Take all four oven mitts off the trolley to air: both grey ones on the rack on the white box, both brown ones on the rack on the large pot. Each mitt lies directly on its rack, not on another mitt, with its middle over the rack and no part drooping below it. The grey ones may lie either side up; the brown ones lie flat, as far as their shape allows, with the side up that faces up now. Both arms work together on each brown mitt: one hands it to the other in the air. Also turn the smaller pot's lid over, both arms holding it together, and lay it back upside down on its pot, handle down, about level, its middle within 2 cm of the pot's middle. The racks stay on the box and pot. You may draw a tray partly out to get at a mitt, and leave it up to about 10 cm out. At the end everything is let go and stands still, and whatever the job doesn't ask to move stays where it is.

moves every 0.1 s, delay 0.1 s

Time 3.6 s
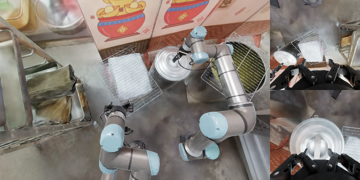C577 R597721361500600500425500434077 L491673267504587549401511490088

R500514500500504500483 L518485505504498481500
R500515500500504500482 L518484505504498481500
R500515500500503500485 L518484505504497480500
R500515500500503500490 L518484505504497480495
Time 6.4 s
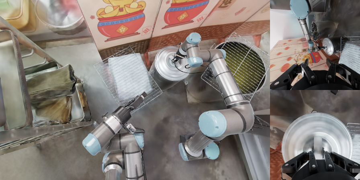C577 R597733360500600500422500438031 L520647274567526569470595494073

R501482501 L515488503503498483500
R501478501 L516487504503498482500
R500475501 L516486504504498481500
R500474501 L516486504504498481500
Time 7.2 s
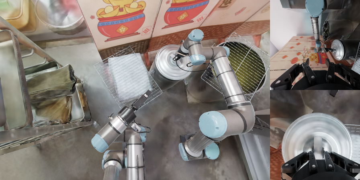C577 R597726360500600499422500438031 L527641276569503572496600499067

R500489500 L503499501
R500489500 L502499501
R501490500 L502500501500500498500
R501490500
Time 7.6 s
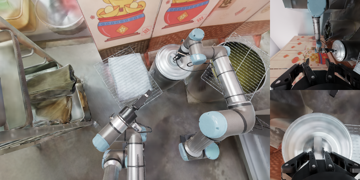C577 R597725360500600499422500438031 L527641276569501572499600499067

R500490501 L501499501
R500491501
R500492501
R500493501
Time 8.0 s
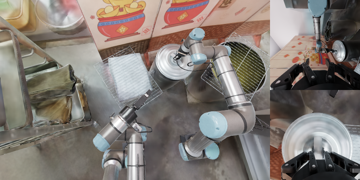C577 R597724360500600499422500438031 L528641276569500572500600500067

R500494501
R500495500
R501496500
R501497500
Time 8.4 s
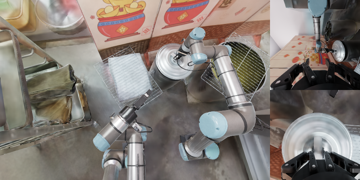C577 R597723360500600500422500438031 L528641276569500572500600499067

hold
hold
hold
hold
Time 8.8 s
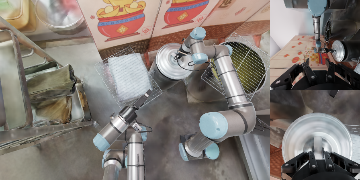C577 R597722360500600500422500438031 L528641276569501572500600499067

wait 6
R496495498
R488478492500499500490
R476451482500498500490
R462419467500496500490
R451388449500495500490
R459405455500496500490
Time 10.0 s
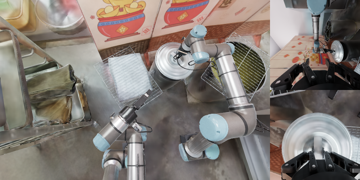C577 R592713357500600499422500437031 L528641276569500572500600499067

R455389439500495500490
R467417452501496500490
R464400433501495500490
R463385414501495500490
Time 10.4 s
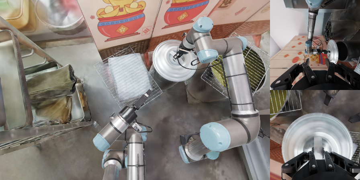C577 R581686343500600500425500434031 L528641276569500572500600499067

R471405426500496500490
R473396409500495500490
R482425431500496500490
R484420419500496500490
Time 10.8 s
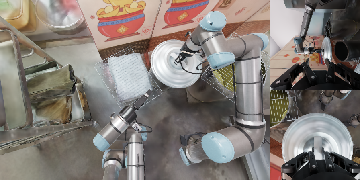C577 R574665327500600500428500431031 L528641276569500572500600499067

R488420413500496500490
R491424412500496500490
R494437425501497500490
R497457446
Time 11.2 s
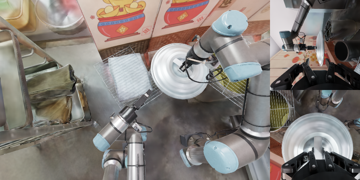C577 R571646307500600499430500429031 L528641276569500572500600499067

R499474467
R500486482
R500492491
R500496495
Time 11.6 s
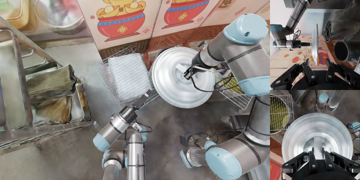C577 R570638298500600500431500428031 L528641276569500572500600499067

R500497497
R500498498
hold
hold
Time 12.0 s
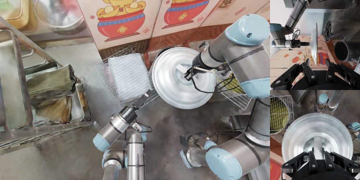C577 R570637297500600500431500428031 L528641276569500572500600499067

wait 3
L508500510
L528500531
L551500549
L558499553
L549500542
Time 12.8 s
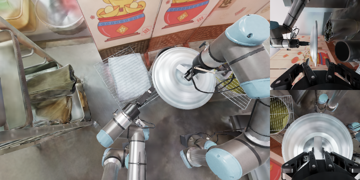C577 R570637296500600500431500428031 L533641282569501572500600499067

L534499527
L520499515
L510499507
L505499504
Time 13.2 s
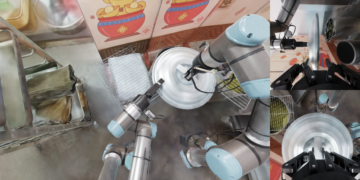C577 R570637297500600500431500428031 L543641290569501572500600499067

L502499502
hold
hold
hold
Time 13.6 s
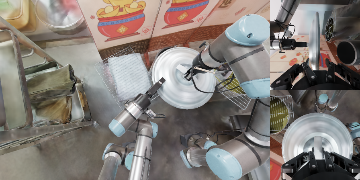C577 R570637297500600500431500428031 L544641291569501572500600499067

hold
L499500499500500500460
L499500499500500500460
L499500499500500500460
hold
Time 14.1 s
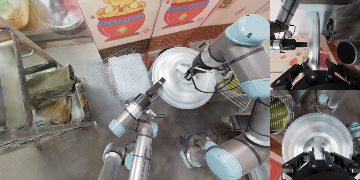C577 R570637297500600500431500428031 L543641291569500572500600499061

L500500499500500500460
L500500500500500500460
L500501500500500500464
L500501500500500500464
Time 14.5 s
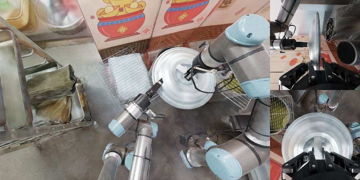C577 R570637297500600500431500428031 L543641291569500572500600500036

L500501500500500500464
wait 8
R501501500502500503490 L501499500503500503490
R501501500505500505490 L501498500505500505490
R501502500510500511490 L501495500510500511490
R502503499515500515490 L501492500515500515490
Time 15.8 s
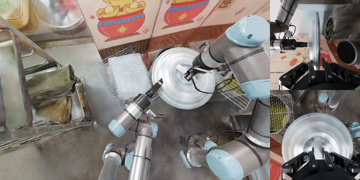C577 R570638297498600501431500428031 L543641291569500572498600501036

R502504499519500520490 L501490500518500519490
R502504499522500522490 L501489500521500522490
R501505499523500524490 L502489499522500524490
R501505500524500525490 L502488499523500525490
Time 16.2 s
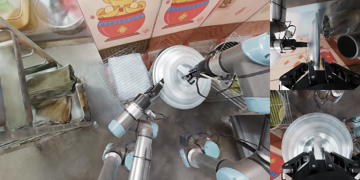C577 R570639296482597517431500428031 L543638290569500572482597518036

R500505500524500525490 L503488498523500525490
R499504500525500525490 L503488498523500525490
R499504501525500525490 L503489498524500525490
R498503501525500525490 L503489498524500525490
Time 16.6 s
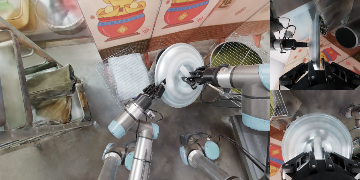C577 R570641296465588533431499428031 L544636290569500573465587533036

R498503502525500525490 L504489497524500526490
R497502502525500525490 L504489497524500526490
R497501502525500525490 L505490497523500526490
R497501502525500525490 L505490496523500526490
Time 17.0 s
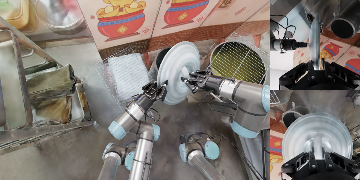C577 R569642297448570549431500428032 L544633289569500573448570549036

R496500502525500525490 L505490496523500525490
R496500502525500525490 L505491496523500525490
R495499502524499525490 L506491496523500525490
R495499502524499525490 L506492496523500526490
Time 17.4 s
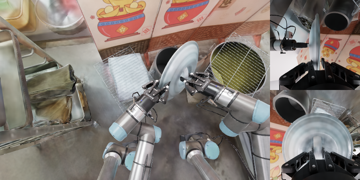C577 R568643299436547561431500428032 L545630288569500573436547561036

R495499502524499525490 L506492495524500526490
R494499502524499525490 L507493495524500526490
R494498502524500525490 L507493495524500526490
R494498501524500525490 L507494495523500525490
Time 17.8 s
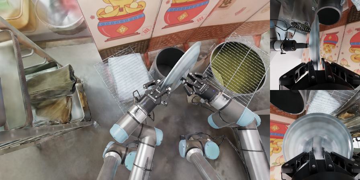C577 R567643300429516568431500428032 L547628286569500573428515568036

R493497501524500525490 L507494495523500525490
R493497501524499525490 L507495495523500525490
R493496501524499526490 L507495495523500525490
R492496501525499526490 L507496495523500526490
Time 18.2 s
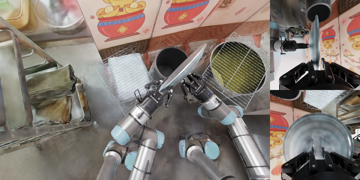C577 R566642302429488569430500428032 L549626285569500573428487568036

R492495502525499526490 L507497495523500526490
R492494502525499526490 L507497495523500526490
R492493502525499525490 L507497495524500525490
R493492501524499525490 L508498494524500525490
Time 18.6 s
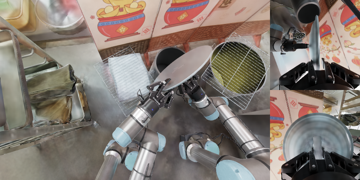C577 R564641303433463565430500428032 L550625284569500573433463564036

R493492501524499525490 L508499494524500525490
R493491501524499526490 L508500494523500525490
R493491501524499526490 L507500495523500526490
R493490501524499526490 L507501495523500526490
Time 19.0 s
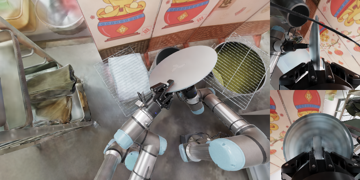C577 R563639304443438555431500428032 L551624282569499573443438553036

R494489501524499526490 L507502496523500526490
R494489501524499526490 L507503496523500526490
R495488500524500525490 L507503496523500526490
R495488500524500525490 L506504496523500526490
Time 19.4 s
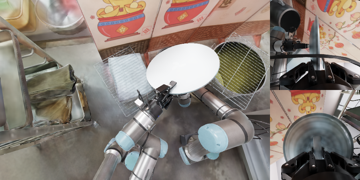C577 R561636305459418540431500428032 L553624280569499572458418539036

R496487500524500525490 L506505497523500526490
R496487499525500525490 L505505497523500525490
R496487499524499525490 L505505498522500525490
R497487498524499525490 L505505498522500524490
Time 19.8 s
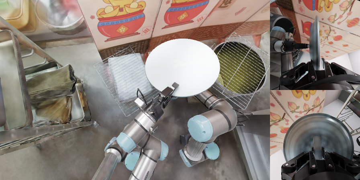C577 R561633306477405523430500428032 L554624279569499572477405521036

R497489498520499521490 L504505499519499521490
R498490497517499518490 L503505499516499518490
R498493497512499512519 L502504500511499513490
R498496497508500508519 L502503501507500508490
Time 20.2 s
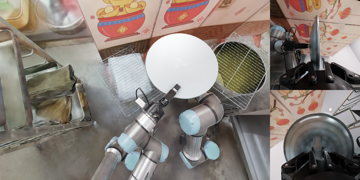C577 R560630307495400506431500428032 L555625278569499572494400504035

R498497497505500504519 L501503501503500505490
R498499497503500502519 L501502502
R498499497501500501518 L501502502
hold
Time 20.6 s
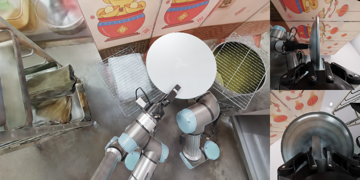C577 R560629306500400500431500428049 L555626279569500572500400501035

L500498500
L500497500
L500498500
hold
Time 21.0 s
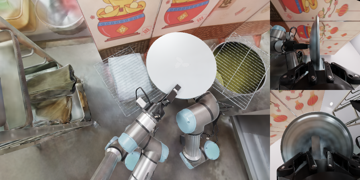C577 R560629306500400500431500428051 L555626279569500572500400500035

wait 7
L500496500
L500492500
L500488500
L500484500
L500486500
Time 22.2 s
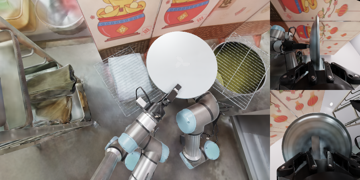C577 R560630306500400501431500428051 L555625279569500572500400500035

L500485499
L499486499
L499486499
L500486499
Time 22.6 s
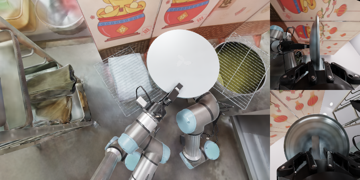C577 R560629306500400501431500428051 L555621279569500572500400500035

L500487499
L500488499
L500489499
L500491500
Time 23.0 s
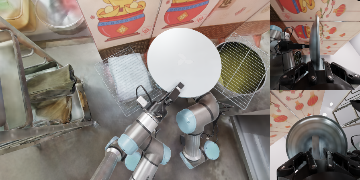C577 R560629306500400501431500428051 L555619279569500572500400500035

R500500500500500500537 L500491500
R500500500500500500537 L500492500
R500500500500500500537 L500492500
R500500500500500500537 L500493500
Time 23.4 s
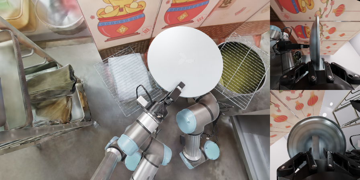C577 R560629306500400501431500428061 L555616279569500572500400500035

R500500500500500500527 L500494500
R500500500500500500513 L500494500
L500495500
L500495500
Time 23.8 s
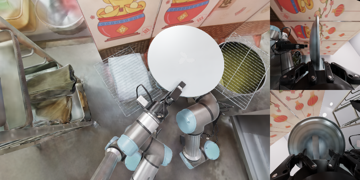C577 R560629306500400501431500428088 L555615279569500572500400500035

L500496500
L500496500
L500496500
L500496500
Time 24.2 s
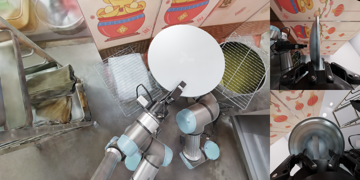C577 R560629306500400501431500428088 L555614279569500572500400500035

L500496500
L500496500
L500496500
L500496500
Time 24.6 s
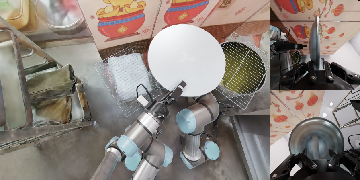C577 R560629306500400501431500428088 L555613279569500572500400500035

L500496500
L500497500
hold
hold
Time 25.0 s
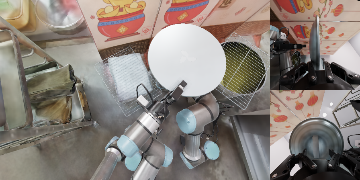C577 R560629306500400501431500428088 L555612279569500572500400500035

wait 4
R501498505500502498500
R501493518499509494500
R503485539497519486500
R507478565496531477500
R515475592494542468500
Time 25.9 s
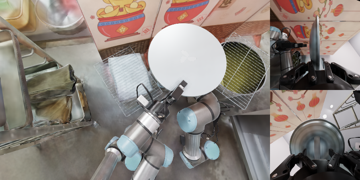C577 R560628310495400502426503433088 L555612279569500572500400500035

R527475617493550460500
R525482597494541467500
R540487611493544462500
R559495620492545458500
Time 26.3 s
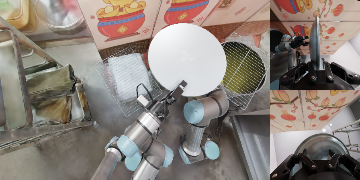C577 R564622333470406513410523462088 L555612279569500572500400500035

R552498597494536465500
R573505606493538460500
R593512606492537457500
R579511583493529466500
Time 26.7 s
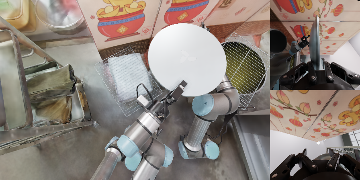C577 R578621359449420532414550490088 L555612279569500572500400500035

R597517581492529463500
R609521572491526463500
R589517554493520471500
R597519546492517470500
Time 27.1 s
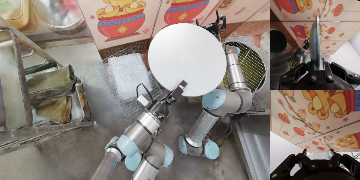C577 R600625379438441552433574505088 L555612279569500572500400500035

R596519536492514473500
R591517527493512476500
R575514519494509481500
R551509511496506487500
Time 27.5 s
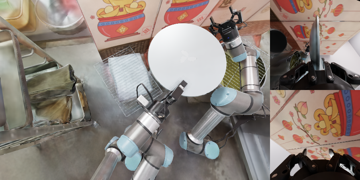C577 R625630390434461564455589508088 L555612279569500572500400500035

R531505505498503492500
R516503502499501496500
R508501501
R503501501
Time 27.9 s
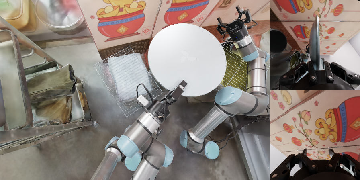C577 R632631391433466567461592507088 L555612279569500572500400500035

R502501501
R501502501
R500502501
hold
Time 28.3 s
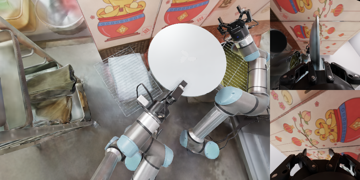C577 R633631391433467566462592507088 L555612279569500572500400500035

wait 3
L503503504
L510512517499499500490
L522526537498498500490
L535545559496496500490
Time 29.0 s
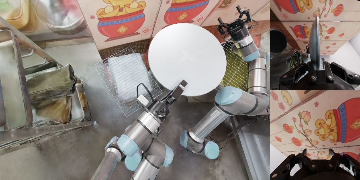C577 R633631391433467567461592507088 L556613280569500573500400500035

L548567579494495500490
L559591593493493500490
L549577575494494500490
L553595578493493500490
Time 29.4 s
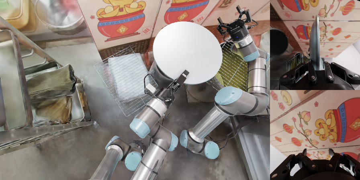C577 R633632391433467567461592507088 L566627297566504575500400505035

L556612577493493501490
L544593561494494501490
L547613561494494501490
L533585542495495501490
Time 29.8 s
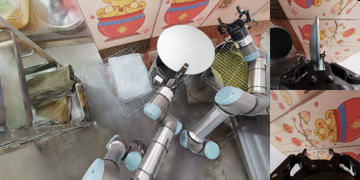C577 R633632391433467567461592507088 L579650315562508578500401510035

L536606543495494501490
L536623540494493501490
L528602531495495501490
L526614527495494501490
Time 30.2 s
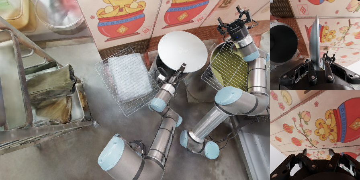C577 R633631391433467566461592507088 L588675326558512581500401515035

L522615520495494501490
L518615515496494502490
L514606510496495502490
L509583506497496501490
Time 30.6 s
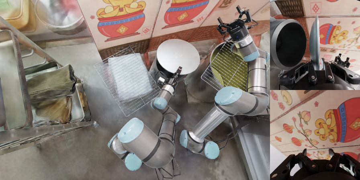C577 R633631391433467566461592507088 L594701332553516583500402519035

L505555503498497501490
L502532501
L501517500
L500508500
